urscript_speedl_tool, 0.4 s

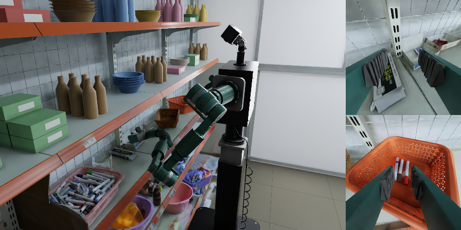R 160 646 2246, -72 58 39, 48 1 88, 28. L -240 661 1421, -61 40 68, 75 2 66, 49. Camera 779, 0 34 94, 100 0 0

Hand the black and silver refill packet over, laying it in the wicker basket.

speedl(in_tool([0.000, 0.000, 0.000, 0.00, 0.00, 0.00]), a=5) # right
rq_move(166) # right
speedl(in_tool([-0.011, -0.051, -0.023, 0.01, -0.04, -0.01]), a=5) # left
rq_move(107) # left
